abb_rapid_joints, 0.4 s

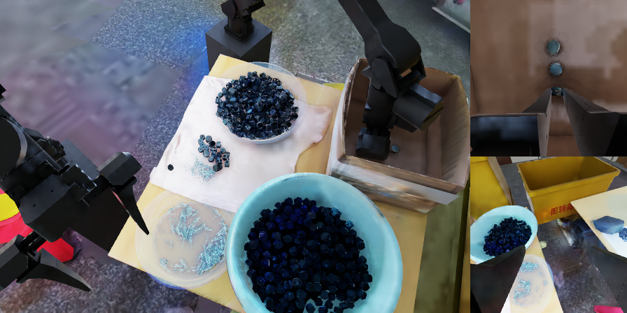R joints -1 70 75 -44 -1 0, 351 -315 293, 78 0 -63, -1 -100 -1, 86. L joints -12 133 111 -58 -7 -35, 484 232 35, 19 9 -98, 40 -92 -1, 13. Camera 521 -278 716, -31 34 -89, 74 67 0
T_ROB_R: MoveAbsJ [-1.1,69.5,74.5,-44.1,-1.1,0.0], vmax, fine, tool0;
T_ROB_R: g_MoveTo 86.0;
T_ROB_L: MoveAbsJ [-11.8,133.2,110.9,-57.9,-7.4,-34.8], vmax, fine, tool0;
T_ROB_L: g_MoveTo 12.6;

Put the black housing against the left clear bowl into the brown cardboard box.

T_ROB_L: MoveAbsJ [-11.6,134.3,111.1,-57.7,-7.0,-35.1], vmax, fine, tool0;
T_ROB_L: g_MoveTo 34.5;
